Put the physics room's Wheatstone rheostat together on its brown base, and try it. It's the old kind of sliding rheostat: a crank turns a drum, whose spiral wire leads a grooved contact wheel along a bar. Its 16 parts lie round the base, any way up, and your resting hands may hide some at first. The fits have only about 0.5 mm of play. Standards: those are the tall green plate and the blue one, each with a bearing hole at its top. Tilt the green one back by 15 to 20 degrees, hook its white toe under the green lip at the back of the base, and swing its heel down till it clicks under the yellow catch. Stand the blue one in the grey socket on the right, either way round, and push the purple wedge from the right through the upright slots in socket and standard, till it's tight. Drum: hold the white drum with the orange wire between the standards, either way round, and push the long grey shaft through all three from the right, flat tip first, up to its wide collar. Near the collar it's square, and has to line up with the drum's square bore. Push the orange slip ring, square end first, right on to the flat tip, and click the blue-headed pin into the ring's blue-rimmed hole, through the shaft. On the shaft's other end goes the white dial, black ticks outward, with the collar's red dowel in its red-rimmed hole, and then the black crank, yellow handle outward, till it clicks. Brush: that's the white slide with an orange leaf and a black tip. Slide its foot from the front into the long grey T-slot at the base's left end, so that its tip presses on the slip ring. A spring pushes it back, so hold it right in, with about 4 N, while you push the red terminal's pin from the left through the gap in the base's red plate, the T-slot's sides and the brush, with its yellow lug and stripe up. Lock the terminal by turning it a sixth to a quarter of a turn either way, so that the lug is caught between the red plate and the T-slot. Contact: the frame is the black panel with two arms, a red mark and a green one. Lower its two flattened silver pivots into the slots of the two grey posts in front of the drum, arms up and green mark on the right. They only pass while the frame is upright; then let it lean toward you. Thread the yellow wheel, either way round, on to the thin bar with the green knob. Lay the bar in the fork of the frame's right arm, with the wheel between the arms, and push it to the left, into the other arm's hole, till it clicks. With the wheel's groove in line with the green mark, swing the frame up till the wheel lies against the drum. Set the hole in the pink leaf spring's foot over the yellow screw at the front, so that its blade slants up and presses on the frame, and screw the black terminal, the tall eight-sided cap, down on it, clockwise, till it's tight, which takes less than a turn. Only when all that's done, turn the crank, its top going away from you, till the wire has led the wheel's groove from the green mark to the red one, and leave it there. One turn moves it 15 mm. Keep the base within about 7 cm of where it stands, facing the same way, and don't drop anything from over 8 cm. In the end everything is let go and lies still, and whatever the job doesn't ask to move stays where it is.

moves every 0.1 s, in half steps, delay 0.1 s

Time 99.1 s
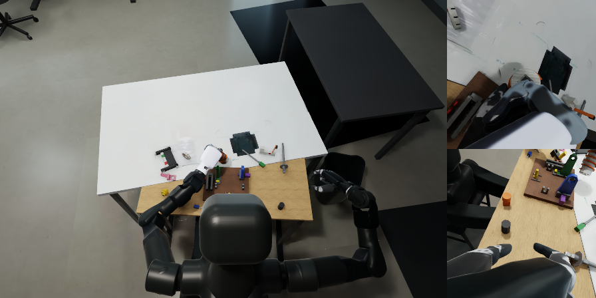C558 R599772371427568494479486597028e632761287 L490783416519583552570451552045e426781330

R481560537491490492500 L514504477492496473490
R482538527494492497500e490500537 L514510480494500483490
R481534529497492497500e490500537 L510508484495498482490
R484546532496490493500 L507506484494496478490e526534472
R481558537493488490500 L511502480492496473490e535540467
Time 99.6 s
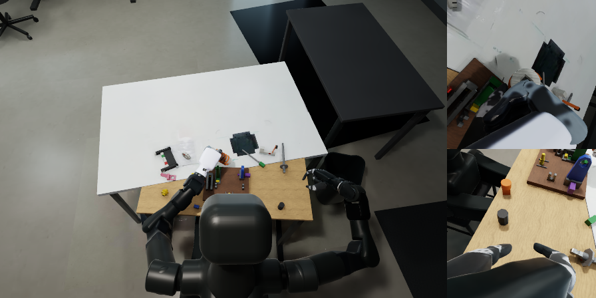C558 R597785377431571485473494596028e629763295 L491782413531581550560443556045e429787326

R478536529496490496500 L514506483494498480490
R464524535504490496500 L515510481494498480490
R454528542510490493500 L514506480494498478490
R446534548513488493500 L512502478492496473490
R432524548518488492500 L512502478492496470490e543536464
